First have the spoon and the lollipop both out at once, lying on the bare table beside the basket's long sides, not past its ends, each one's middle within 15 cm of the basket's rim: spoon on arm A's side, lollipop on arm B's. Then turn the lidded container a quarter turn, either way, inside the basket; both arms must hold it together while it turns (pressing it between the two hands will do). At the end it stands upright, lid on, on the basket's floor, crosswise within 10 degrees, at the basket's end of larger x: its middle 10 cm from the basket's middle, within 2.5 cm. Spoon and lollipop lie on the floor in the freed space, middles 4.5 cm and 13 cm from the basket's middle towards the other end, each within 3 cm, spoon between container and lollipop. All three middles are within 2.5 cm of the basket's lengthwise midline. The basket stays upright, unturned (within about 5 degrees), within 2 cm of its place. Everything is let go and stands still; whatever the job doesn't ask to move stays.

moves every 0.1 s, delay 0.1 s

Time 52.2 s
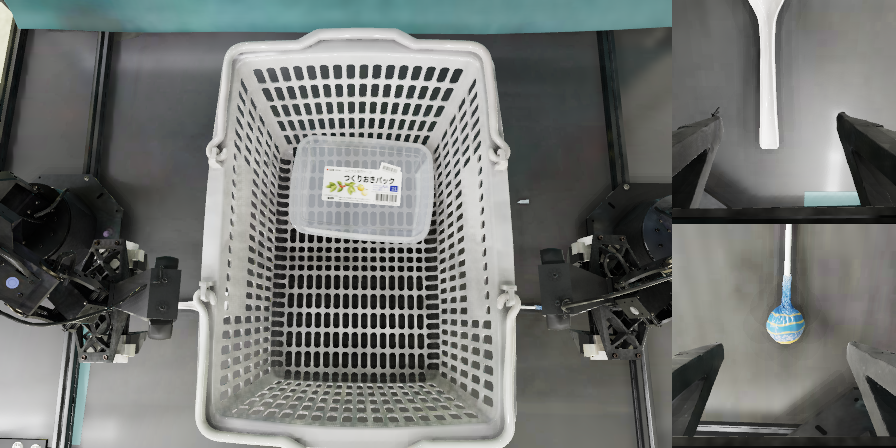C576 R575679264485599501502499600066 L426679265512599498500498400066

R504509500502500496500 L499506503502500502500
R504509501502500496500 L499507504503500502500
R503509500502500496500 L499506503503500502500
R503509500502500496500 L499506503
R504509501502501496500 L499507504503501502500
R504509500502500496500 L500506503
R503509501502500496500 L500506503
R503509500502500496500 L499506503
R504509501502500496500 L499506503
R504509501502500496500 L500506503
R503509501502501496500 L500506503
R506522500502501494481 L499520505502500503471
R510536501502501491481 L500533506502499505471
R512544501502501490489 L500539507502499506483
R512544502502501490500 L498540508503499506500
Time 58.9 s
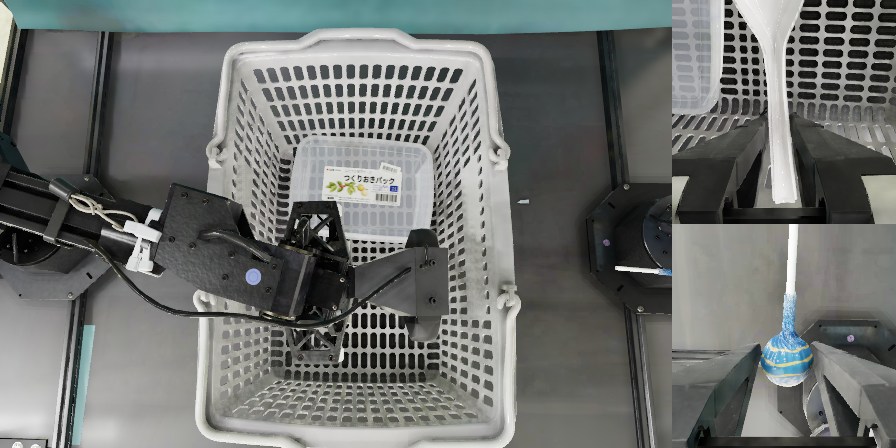C576 R581625267467595501504500600025 L494644269510599512500512401011

R495506491503499497490 L504535503502499503490
R494506492503499497490 L502539504501499504490
R495505492503499497490 L502547504501499505490
R495506492503499497490 L501535504501499503490
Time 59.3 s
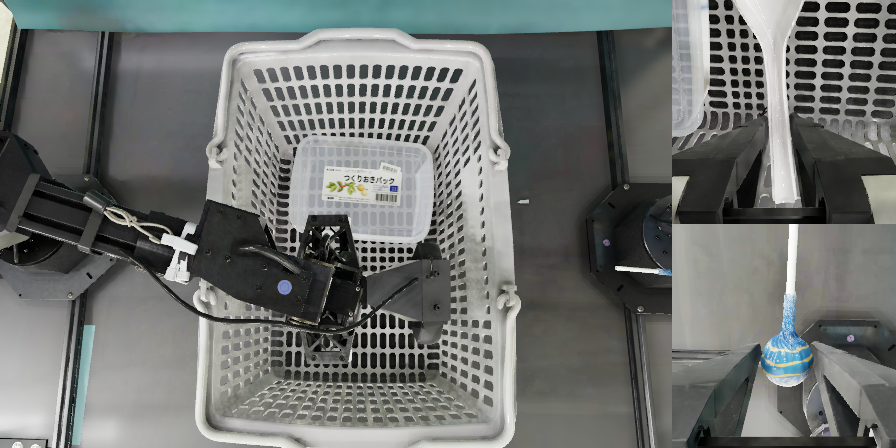C576 R581625267467595501504500600025 L495656269506599512499512401011

R495506492503499497490 L501535504502499503490
R494506492503500497490 L501540503502499504490
R494505491503499498490 L500545504502499504490
R495506492503499497490 L500535503501499503490
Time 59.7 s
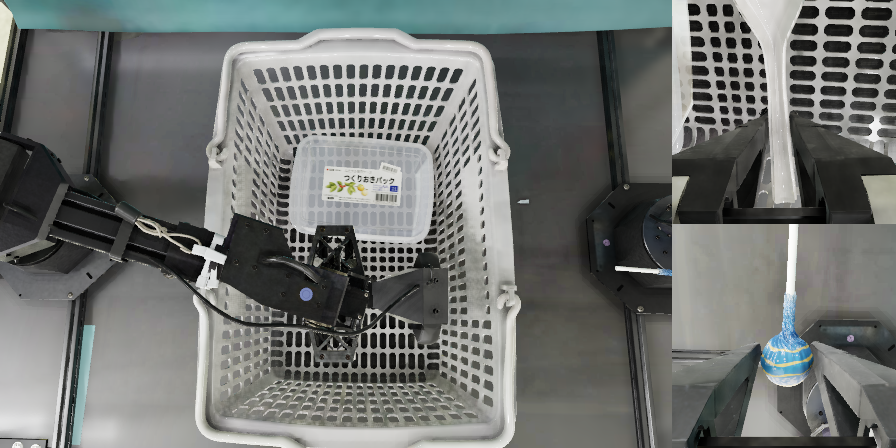C576 R581625267467595501504500600025 L495670269502599513499513401011

R495505492503499497490 L500530504501499503490
R495506491503499497490 L500527504501499503490
R495505491502500497490 L499527504501499503490
R495506492503500497490 L499523505
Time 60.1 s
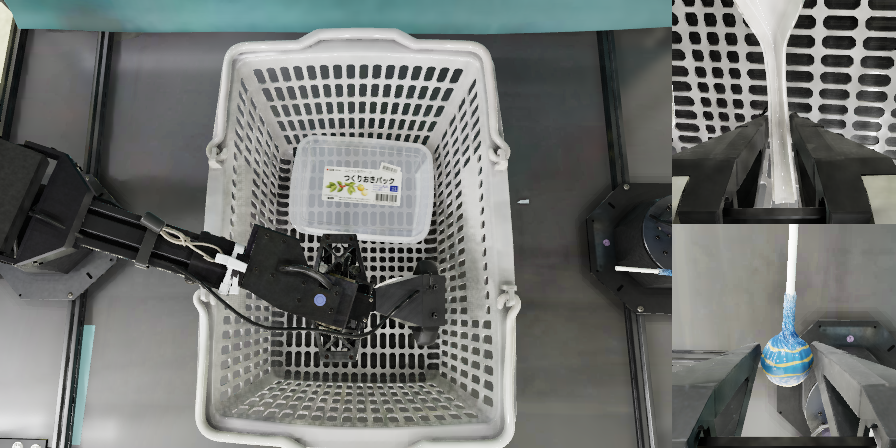C576 R581625267467595501503500600025 L495678268499599512498512401011

R495506492503499497490 L499519504
R495506491503499497490 L499517504502499502490
R494506492503500497490 L499515504
R495505492503500497490 L500513504
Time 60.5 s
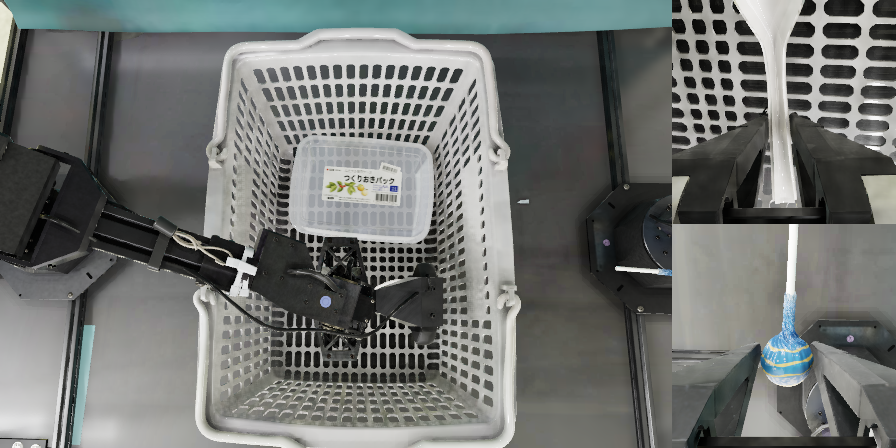C576 R581625267467595501503500600025 L495683269498599513498512401011

R495506492503499497490 L500513504
R494506492503499497490 L499514504501499502490
R494506492503499497490 L499511504
R495505491502500497490 L499508504
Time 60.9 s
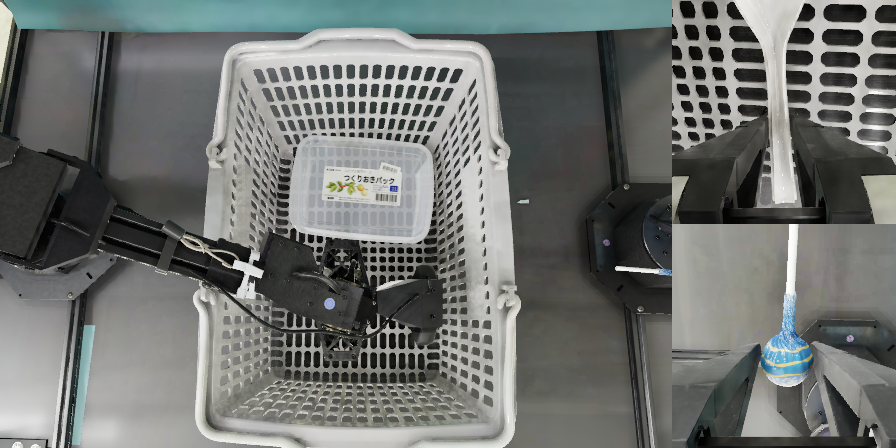C576 R581625267467595501503500600024 L495685268497599513498513401011

R495506491503500497490 L500505504
R495506491503499497490 L500504504
R494506492503499497490 L500504504
R494506492503499497490 L500504504
R494506492503500497490 L500504504
R494505492503499498490 L500504503
R494506492503499497490 L500504504
R494505492503500497490 L500504504
R494505492502500497490 L500504504
R495506491503500497490 L500504503
R495506491503499497490 L500504504
R494505492503499498490 L500503503
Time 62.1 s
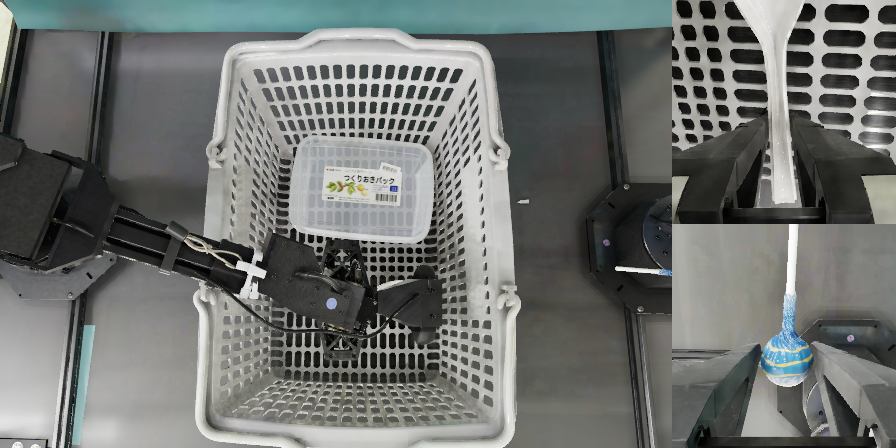C576 R581625267467595501503500600024 L495686269496599513499513401011

R494506492503499497490 L500503503
R494506492503499497490 L500503503
R494505492502500497490 L500503503
R495506492503500497490 L500502503
R495506492503499497490
R494506491503499497490
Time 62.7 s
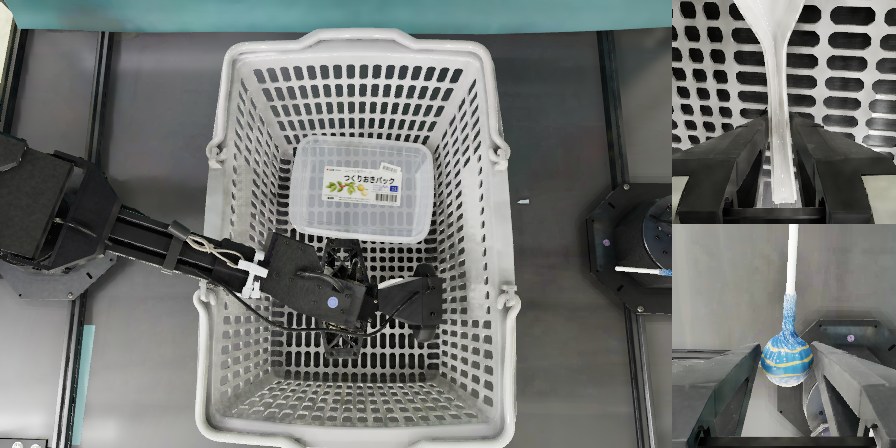C576 R581625267468595501503500600024 L495687269496599513499513401011

R494506492503500497490
R494506492503500497490
R494506492503499497490
R495506492503499497490
R495506491503500497490
R495506491503499497490
R494506492503499497490 L500505500
R494506492503499497490 L501510499
R495506492503500497490 L500515500
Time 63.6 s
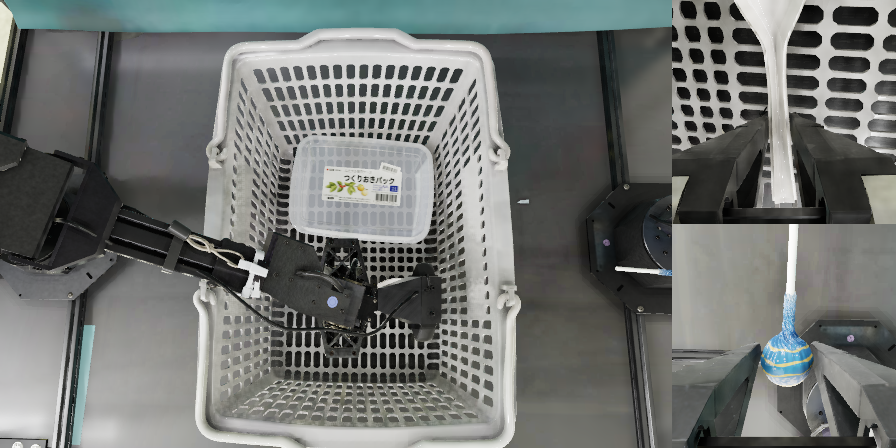C576 R581625267468595501503500600024 L495688270496599513499513401011

R494505491503499498490 L500517499
R494505492503499497490 L500514500
R495506492503499497490 L500510500
R495506491502500497490 L499507499500501500522
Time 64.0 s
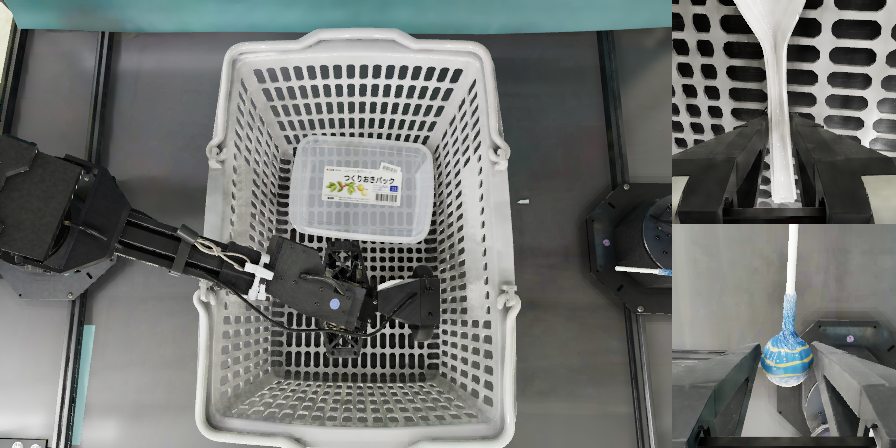C576 R581625267467595501503500600024 L496692270497599513499513401011

R494506492503500497490 L498507499500501501522
R494505492503500497490 L498504499500501501517
R495506492503499497490 L499502499
R494506492503500497490
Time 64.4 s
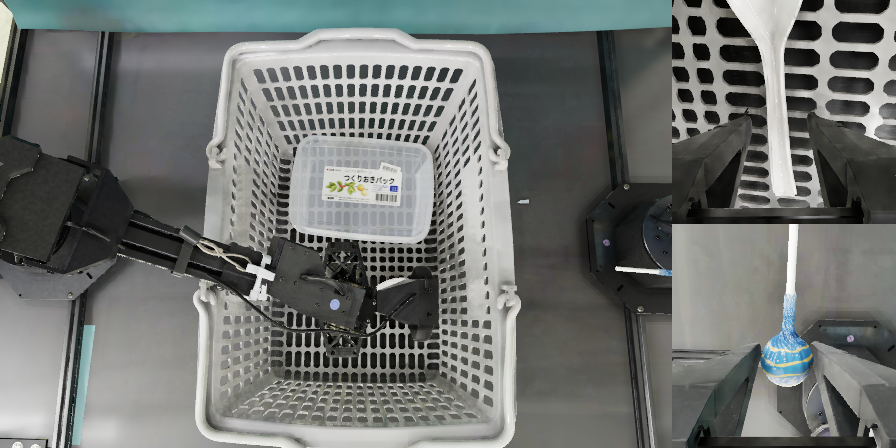C576 R581625267467595501503500600024 L495693270497599513499513401032

R495506492503500497490
R494506492503500497490
R495506492503499497490 L499486499499501499500
R495506492503499497490 L500471500498501497500
R495506492503500497490 L501457499498500495500
R494505492502500497490 L502450499497500493500
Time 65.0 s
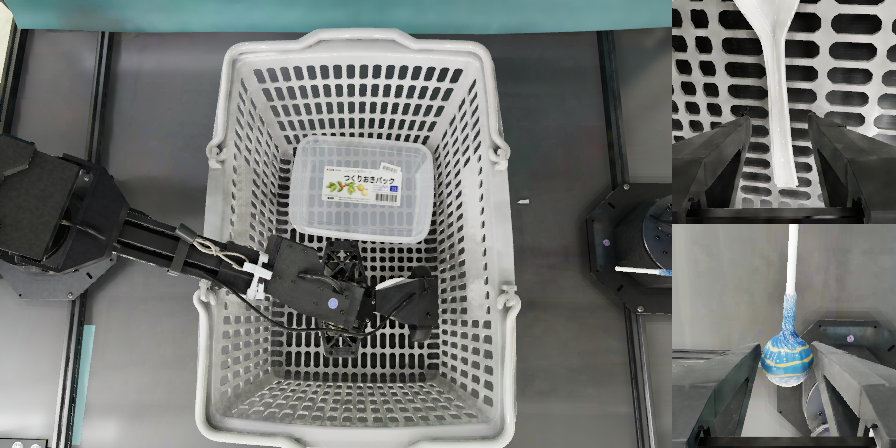C576 R581625267467595501503500600024 L495688270498599513499513401032

R494506492503500497490 L502448499497500493500
R495506492503500497490 L502447499497501493500
R494505492503500498490 L503447499497501493500
R494506492503499497490 L505445499496501492500
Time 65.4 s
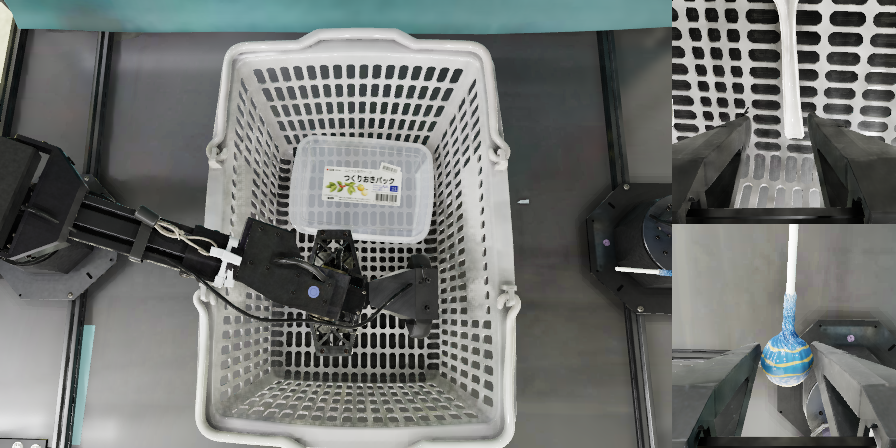C576 R581625267467595501503500600024 L494674270502599510499510401032

R494505492503499497490 L505446499496500492500
R495506492503500497490 L504446499497500492500
R495506492503500497490 L503446499497500492500
R484504490502499497490 L501445498496501492500
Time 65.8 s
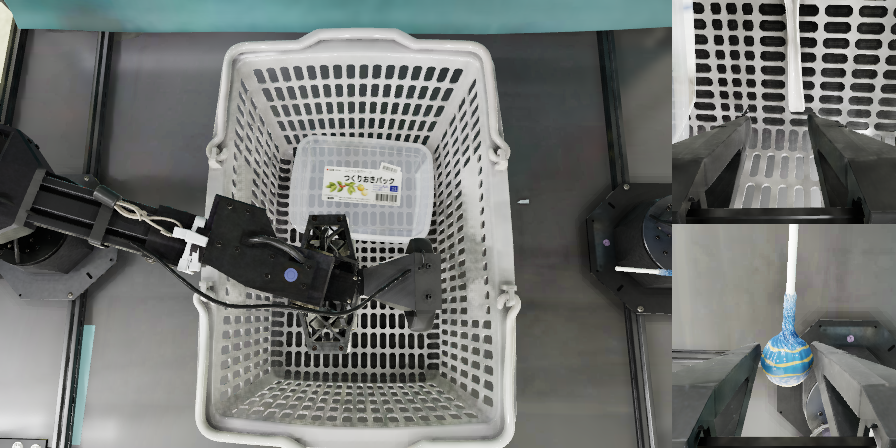C576 R581625267467595501503500600024 L494661270507599508500508400032

R474504488501499496490 L499446499496501492500
R466503487500500496490 L497446499496501492500
R460503487499500496490 L494449500496501491500
R456502485499499495490 L490452500497501491500
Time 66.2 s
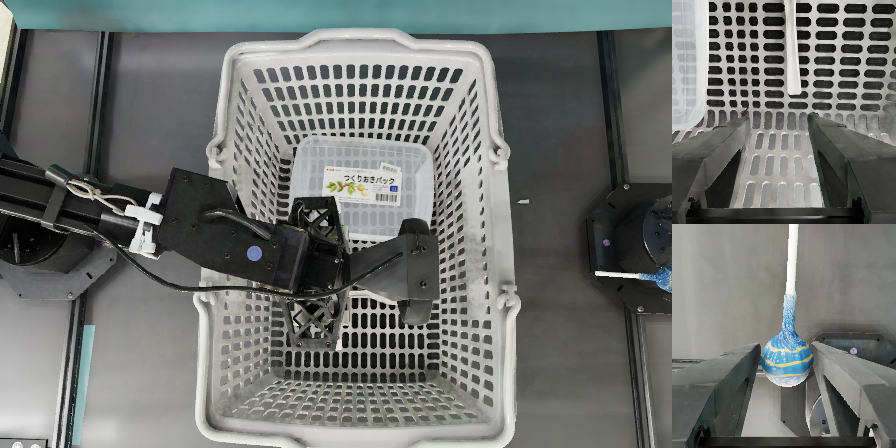C576 R573624265468595499502502600024 L493645270514599504500504400032

R452503485498499495490 L489454500497501491500
R463504487498499495490 L491464500497501493500
R462504488498500496490 L488469499497501494500
R458503487498499496490 L484469500498501494500
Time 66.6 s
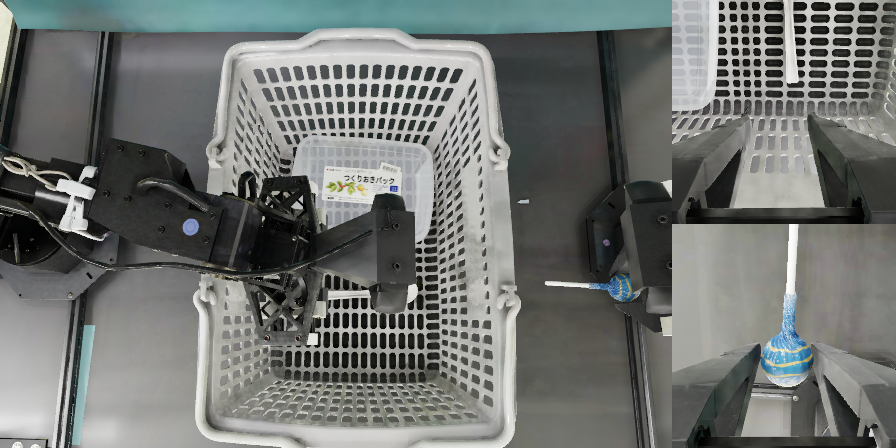C576 R562623263471596497502504600024 L489635270520598501500502400032

R453503486497499495490 L480468500498501493500
R462504488498499496490 L483478500499501495500
R462505488498499496490 L482482499499501495500
R458504487497499496490 L479484499499501496500
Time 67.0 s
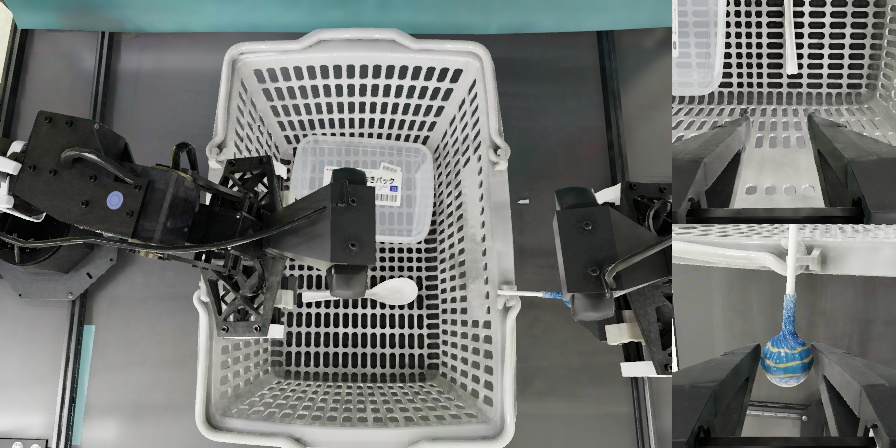C576 R549621260473596494500507600024 L483626271527596500500500400032

R453504488496499495490 L476482499499500495500
R462505490497499496490 L482486498500500496500
R462509490497499496490 L482488498500501496500
R459510488497498496490 L481490499500501496500
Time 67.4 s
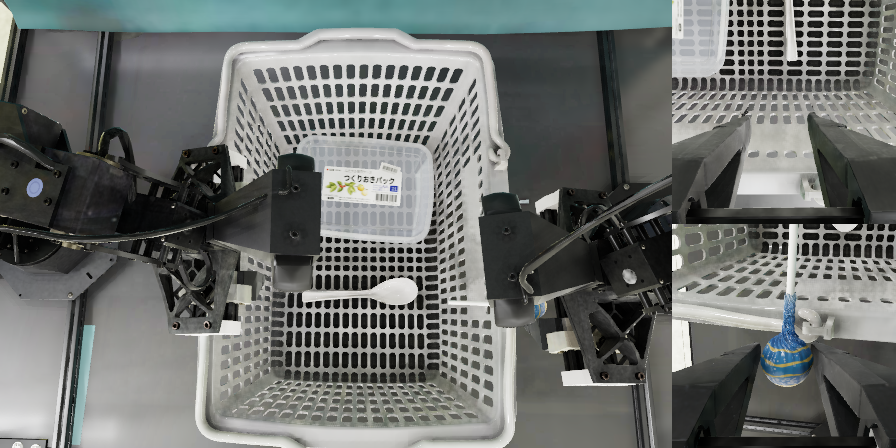C576 R537620258475596490500510599024 L476621272531595500500500400032

R453512488496499496490 L478490499499501496500
R463512490497499496490 L483492499499501497500
R464517490496499496490 L484494499500500497500
R463523489495498495490 L483496499
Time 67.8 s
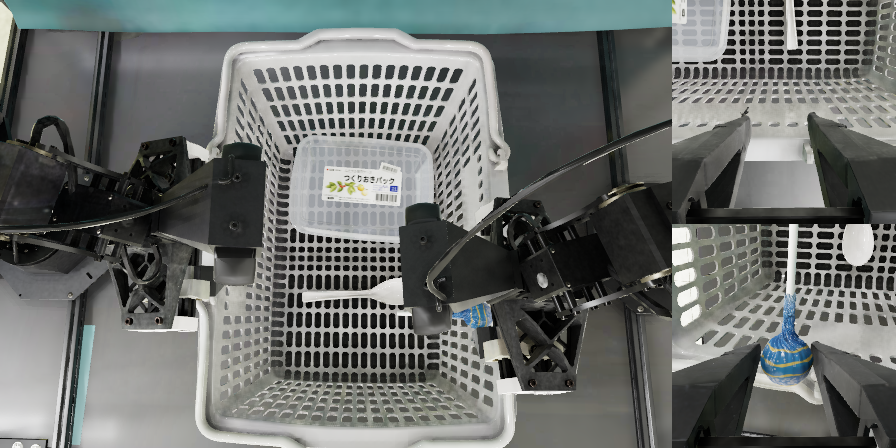C576 R525622256478596486499514599024 L469618273534594499500499400032

R458527489495498495490 L481496498500501497500
R467523491496499496490 L486497498
R472528492497500496490 L487497498
R474536491498499495490 L486499498500501498500
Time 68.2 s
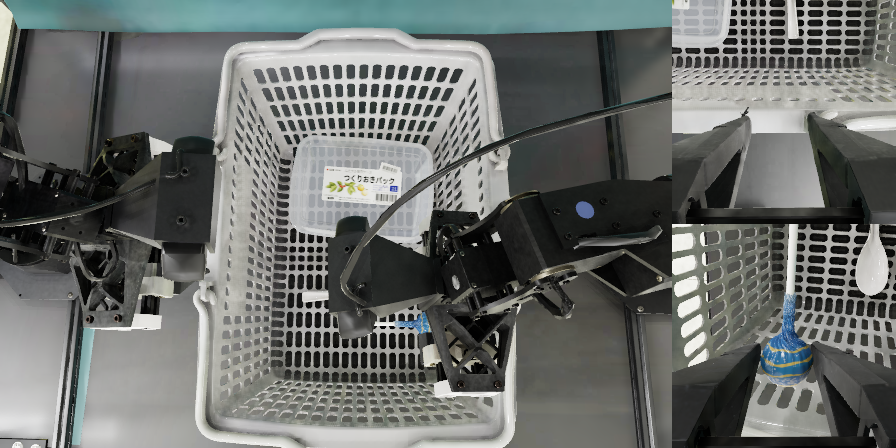C576 R515628254482597482499518598024 L464617273537593499500499400032

R473542491499499494490 L484498499
R478534493499500495490 L489499498
R483536494499500495490 L490500498500500498500
R487542494499500495490 L490501499
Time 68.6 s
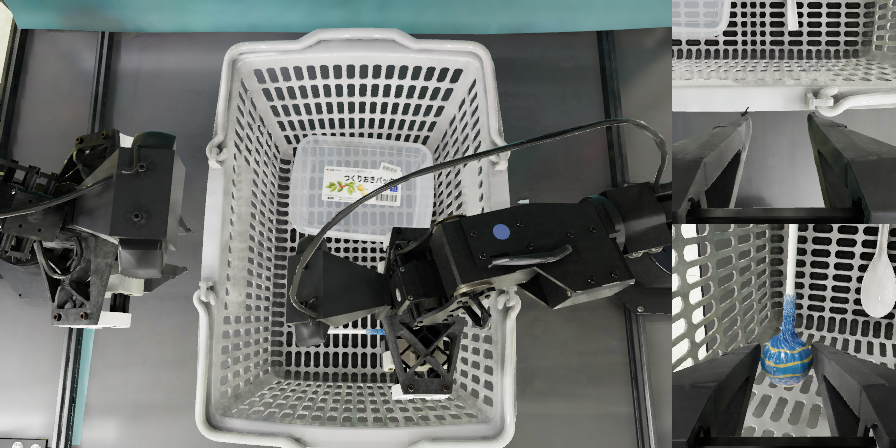C576 R509638253486597482499518598024 L459616273539592499500499400032

R488548495499500494490 L488500499
R492543496499500494490 L492500499
R496543496499500494490 L493502498501501499500
R498547496499500494490 L493502498
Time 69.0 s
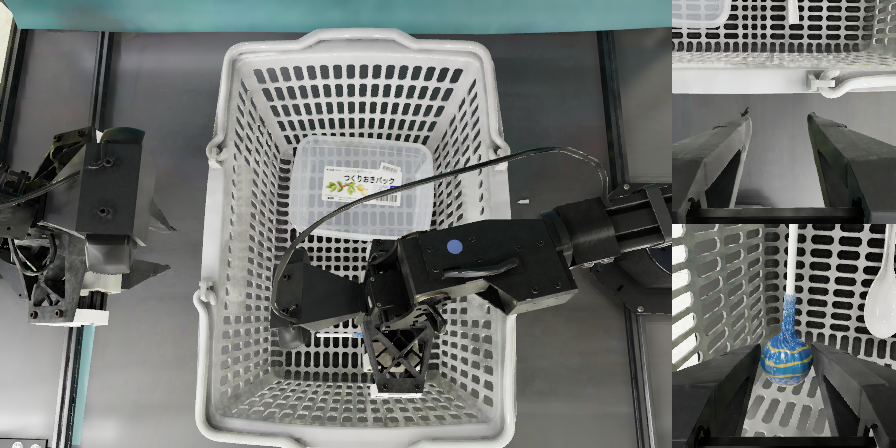C576 R506649252490598481500519598024 L455616274540591499500499400032

R498554497499500494490 L492502498
R499544497499500495490 L495502498
R499544498499500495490 L496502498
R500547498499500494490 L496502498
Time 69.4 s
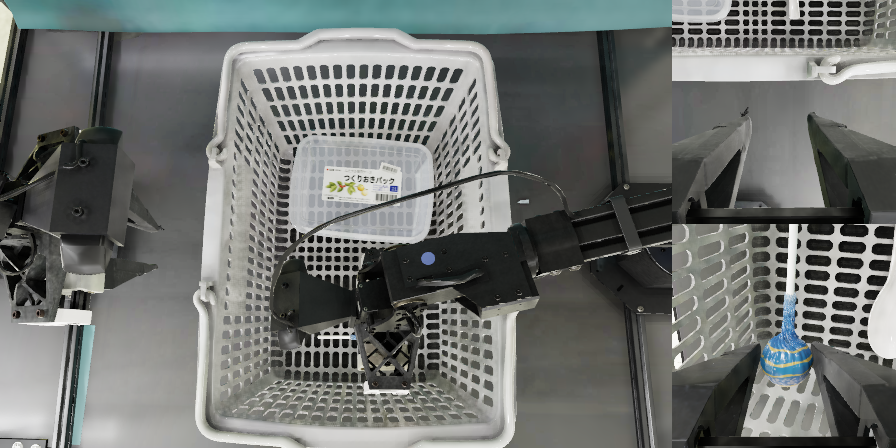C576 R506661252493598481500519598024 L452615274541591499499499400032

R500551498499500494490 L495502498500501500500
R501543498499500494490 L497501498
R501539498500500495490 L499502498
R502536498500501495490 L501502497
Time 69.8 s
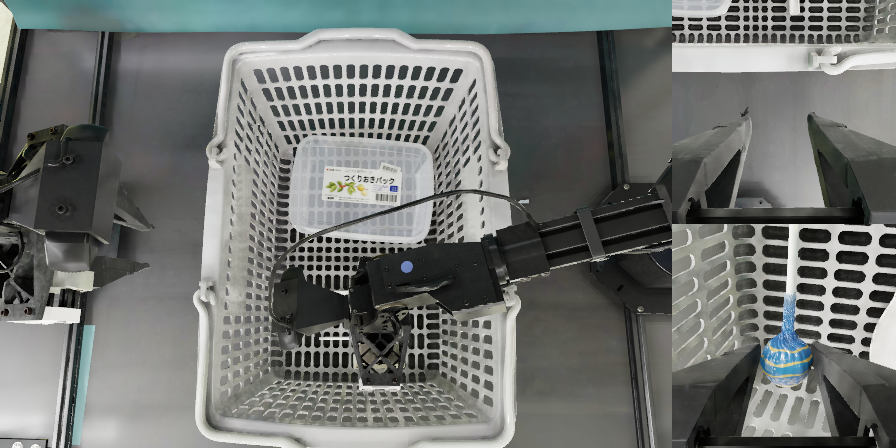C576 R505672252497598481501519598024 L450615274542591498499498400032

R502535498499501495490 L501502497
R503531497499500495490 L501503497
R502527498499500496490 L501503498
R502524498499500497490 L501502498
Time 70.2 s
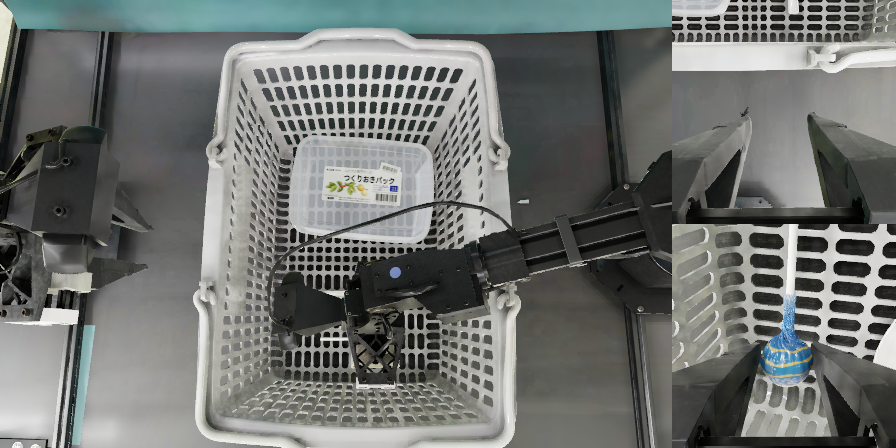C576 R505679252499598481501519598024 L450615274542591498499499400032

R502522499499500497490 L501501498
R503521498500500497490 L501502498
R503521498500501496490 L501501499
R503521498500501496490
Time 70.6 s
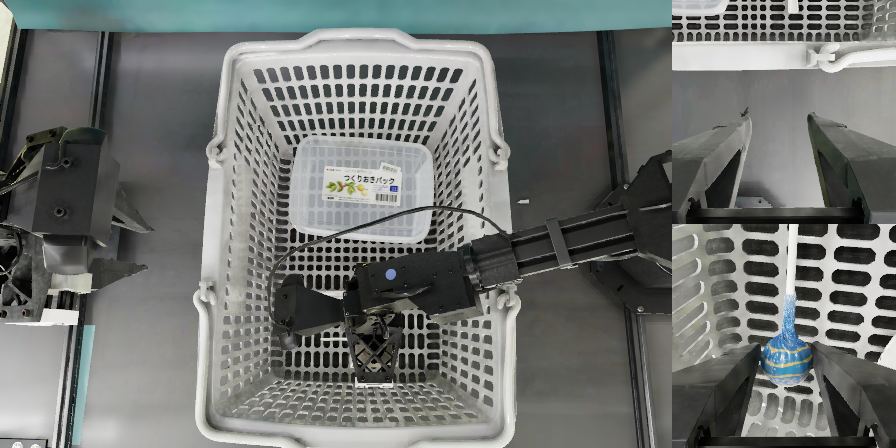C576 R505683252500598481501519598024 L450615274542591498499498400032

R503519498499500496490
R503515498499500497490
R503513498 L501502498
R503512498
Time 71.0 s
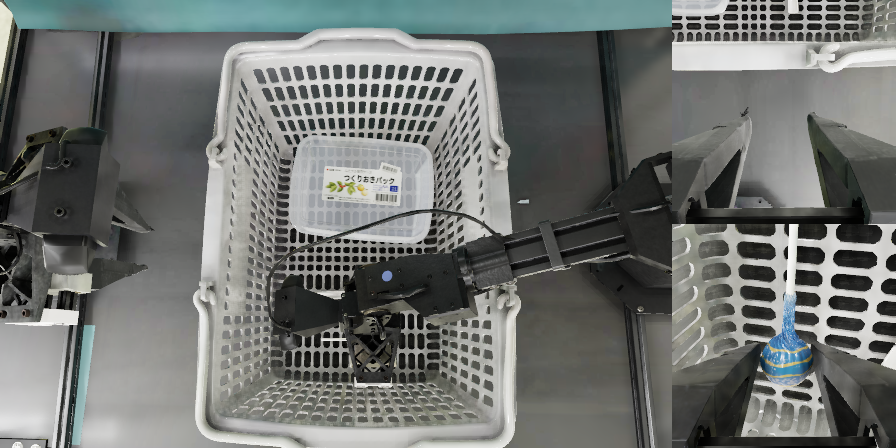C576 R505684252501598481501519598024 L450615274542591498499498400032

R503512499
R503513499
R503512499
R503512499
R503512499
R503512498
R503512499
R503512498
R503512498
R504513498
R503512499
R504512498
R503512498
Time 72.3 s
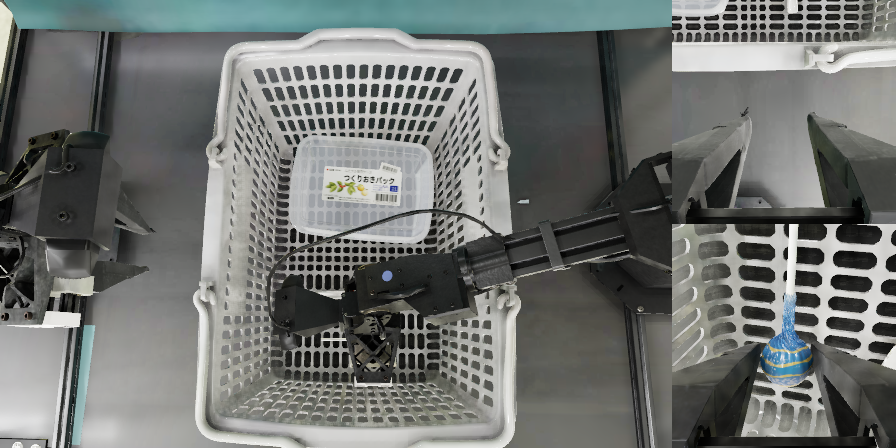C576 R505684252501598480501519598024 L450616273541591498499499400032

R504512498
R503512499
R503512498
R503512499
R503512498
R503512498
R503512499
R503512498
R503512498
R504517498
R504522497
R505526497
R505527497
R506527496
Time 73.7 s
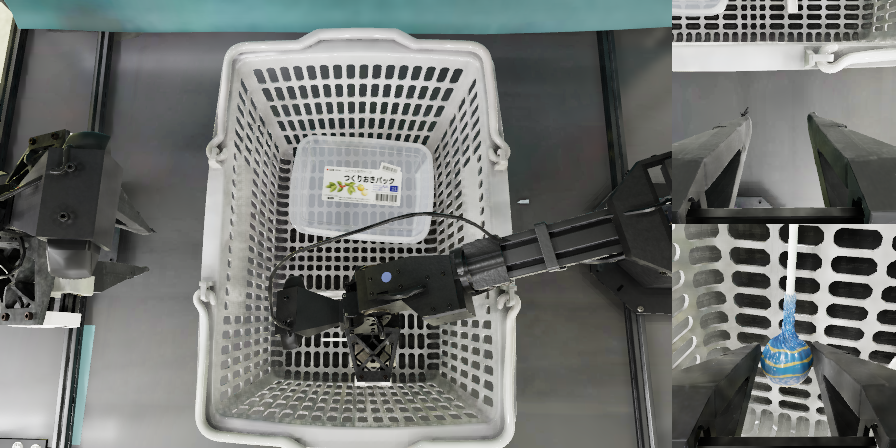C576 R505688252500598480501520598024 L450616273541591498499499400032

R506527497
R505524497
R505521497
R505518497500500497519
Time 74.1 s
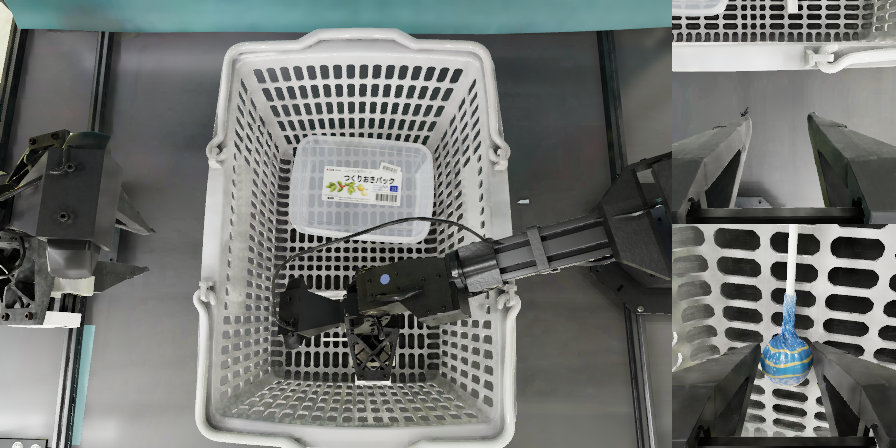C576 R505692252500598480501520598024 L450616273541591498499499400032

R506517497500501497519
R506516498500501496515
R506513497500500497500
R506513497500500497500
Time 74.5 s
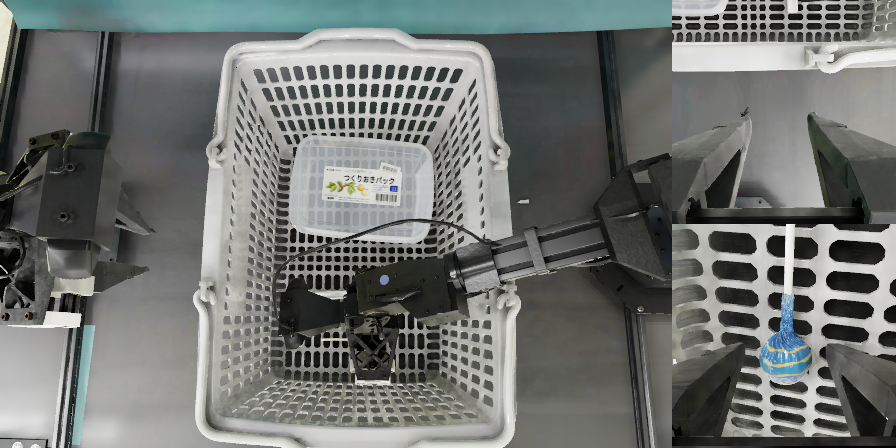C576 R505693252500598480501520598042 L450616273541591498499499400032

R505512497
R505511497
R505498497501501499500
R505483498502501500500
R504462496503501503500
R503446495504500505500
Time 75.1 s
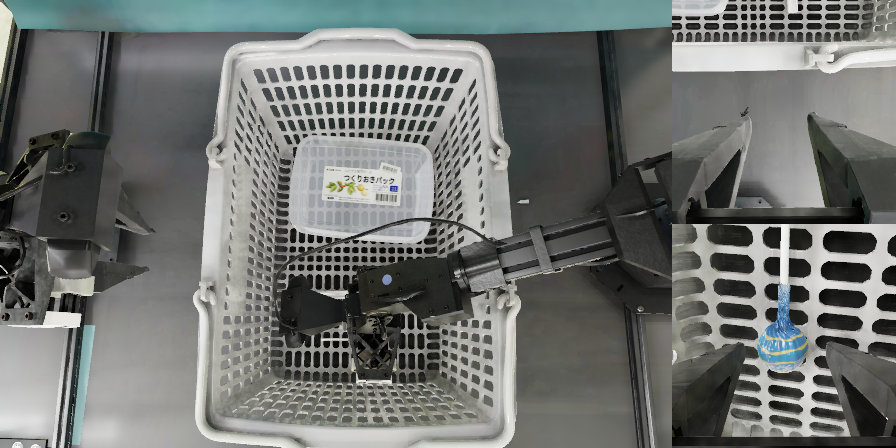C576 R506690253500598483502517598042 L450616273541591498499499400032

R501438493505500507500
R499437494505500508500
R499437494505500507500
R499437495504501507500
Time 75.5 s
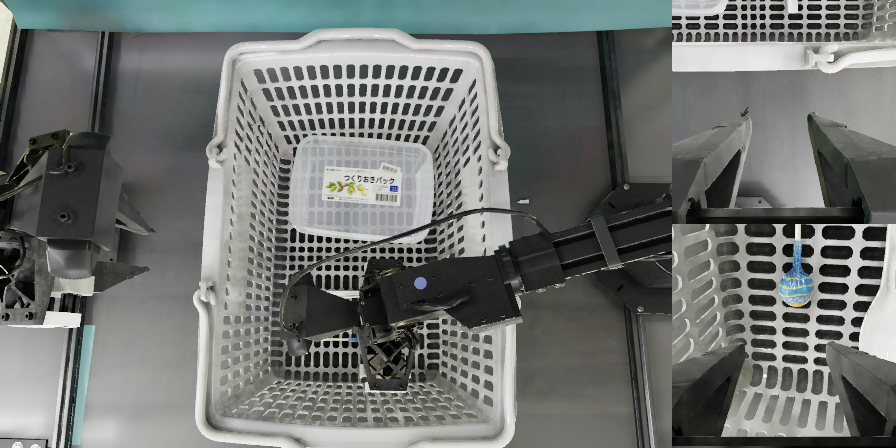C576 R507665253491599490502510599042 L450616273541591498499499400032

R501438495504500507500
R503438496505500508500
R510439496506501508500
R516441497506501509500
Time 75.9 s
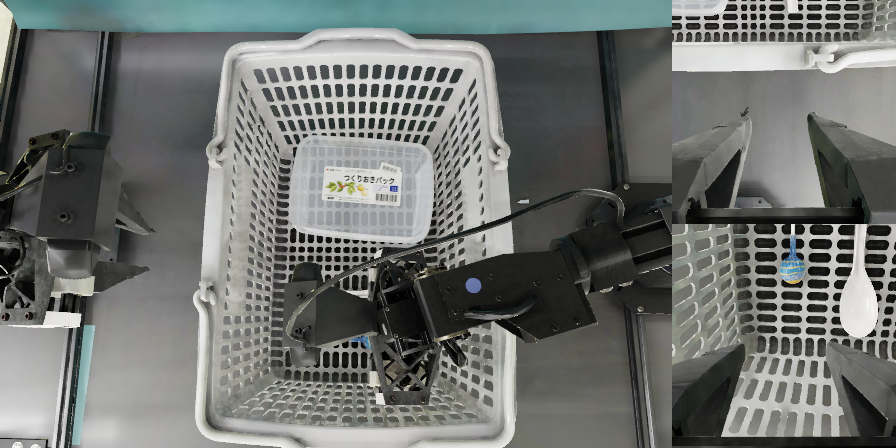C576 R509643254482598498502503600042 L450616273541591498499499400032

R525446498505500509500
R532450499504500510500
R535463500503500508500
R536478500501500506500
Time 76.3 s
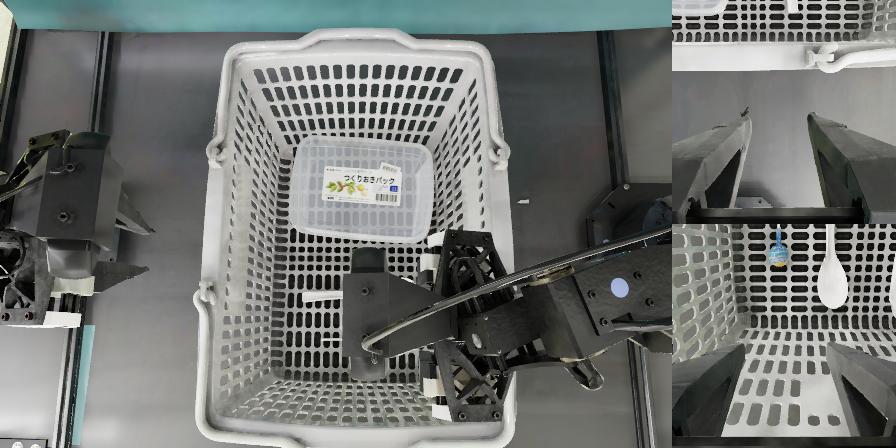C576 R519623255469595503503498600042 L450616273541591498499499400032

R535487500501500504500
R535494500500500504500
R536498500501499503500
R534500499501499503500
